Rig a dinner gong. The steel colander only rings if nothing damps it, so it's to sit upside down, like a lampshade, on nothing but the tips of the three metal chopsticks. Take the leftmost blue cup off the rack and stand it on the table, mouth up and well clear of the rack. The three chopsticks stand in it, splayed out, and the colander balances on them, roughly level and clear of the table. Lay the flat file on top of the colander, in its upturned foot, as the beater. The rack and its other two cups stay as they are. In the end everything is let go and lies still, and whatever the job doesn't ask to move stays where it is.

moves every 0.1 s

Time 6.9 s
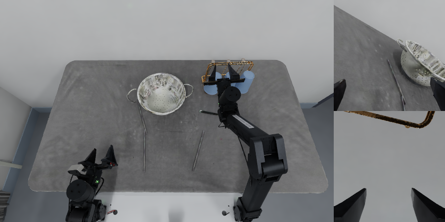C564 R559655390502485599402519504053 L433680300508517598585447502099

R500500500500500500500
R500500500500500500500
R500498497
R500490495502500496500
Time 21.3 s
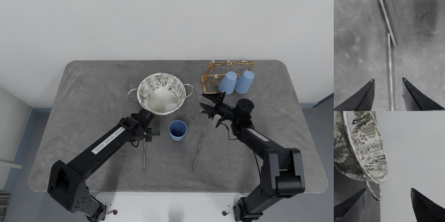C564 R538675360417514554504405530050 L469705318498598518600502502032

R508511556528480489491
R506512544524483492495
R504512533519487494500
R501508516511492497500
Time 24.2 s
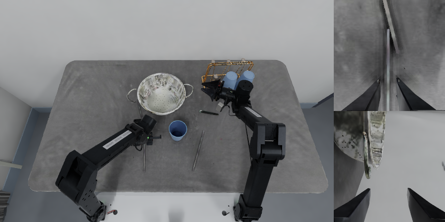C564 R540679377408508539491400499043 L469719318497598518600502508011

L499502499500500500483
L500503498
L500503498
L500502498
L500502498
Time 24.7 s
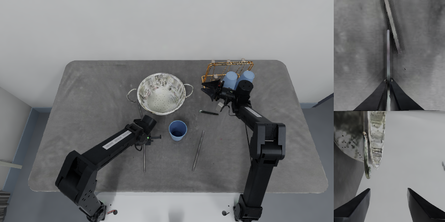C564 R540679377408508539491400499043 L469719318497598519600502508003

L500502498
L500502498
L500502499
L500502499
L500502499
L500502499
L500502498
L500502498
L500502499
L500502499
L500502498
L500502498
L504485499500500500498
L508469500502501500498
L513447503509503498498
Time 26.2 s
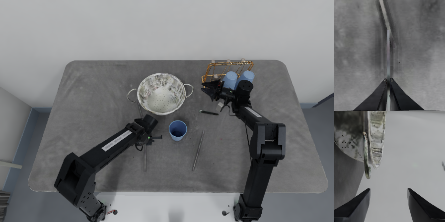C564 R540679377408508539491400499043 L472713317498598519600501506003

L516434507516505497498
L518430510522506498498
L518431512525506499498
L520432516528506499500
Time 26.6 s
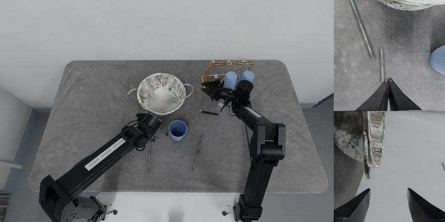C564 R540679377408508539491400499043 L480689320504590544600497497000

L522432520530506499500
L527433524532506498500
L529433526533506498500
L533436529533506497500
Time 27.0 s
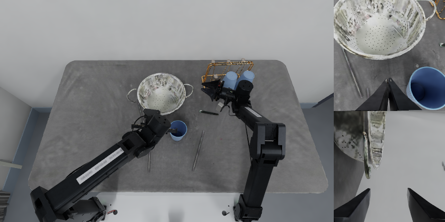C564 R540679377408508539491400499043 L491668328512567573599498486000

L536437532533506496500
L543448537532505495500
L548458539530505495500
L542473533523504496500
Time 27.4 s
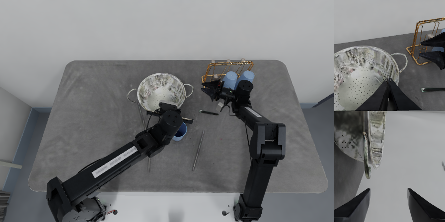C564 R540679377408508539491400499043 L506655340520540589598500478000

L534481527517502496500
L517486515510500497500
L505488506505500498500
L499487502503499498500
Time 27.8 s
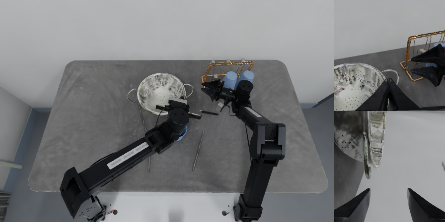C564 R540679377408508539491400499043 L514654346523528593597501475000

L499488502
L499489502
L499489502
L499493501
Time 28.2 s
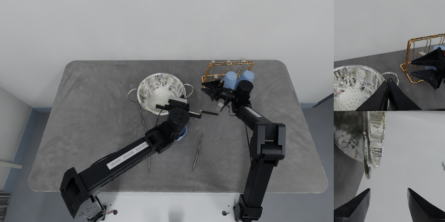C564 R540679377408508539491400499043 L514652347523527593597500476000

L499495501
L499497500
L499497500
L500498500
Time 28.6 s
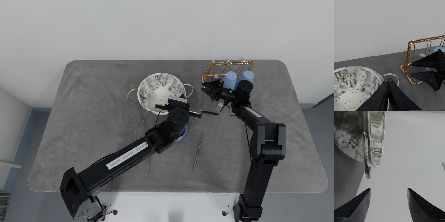C564 R540679377408508539491400499043 L514651347523526594597500476000

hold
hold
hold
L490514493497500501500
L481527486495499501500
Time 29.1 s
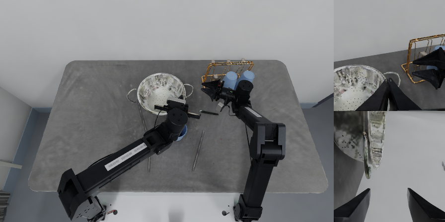C564 R540679377408508539491400499043 L512654345522528593597501477000

L471544478486498502514
L466553474478496502507
L463559471469495503508
L462563469464494504500
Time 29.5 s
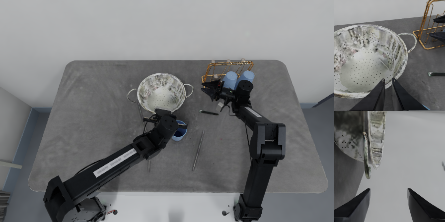C564 R540679377408508539491400499043 L501668337517548586598499481008

L461565467460493505512
L460564466459492505510
L461562465458492506514
L461562463457492506510
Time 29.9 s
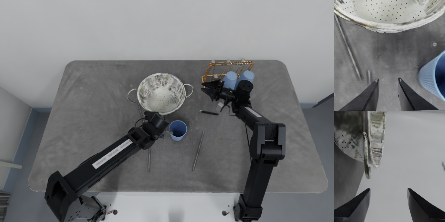C564 R540679377408508539491400499043 L484694325504588548600498494024

L468549467464493505508
L475537473471494504500
L488519484484497502500
L495508491493499501500
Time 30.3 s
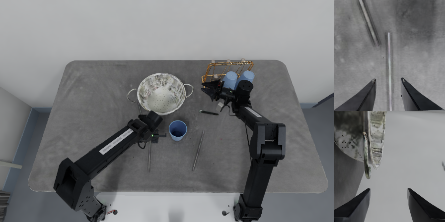C564 R540679377408508539491400499043 L476705317498598520600502500029

L499502495
L499501496
L499501496
L499502496
L499501497
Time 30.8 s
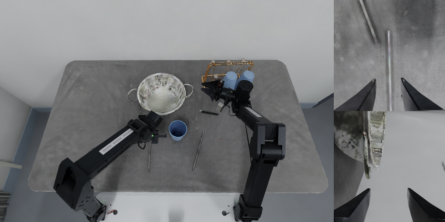C564 R540679377408508539491400499043 L476705317499598519600501500029

L500501498
L500501498
hold
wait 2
L501512500499499495500
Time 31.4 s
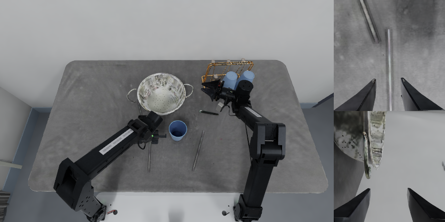C564 R540679377408508539491400499043 L476706316499598518600501500029

L503521500499498491500
L504520503500497491500
L505514505502498493500
L503513505502499496500
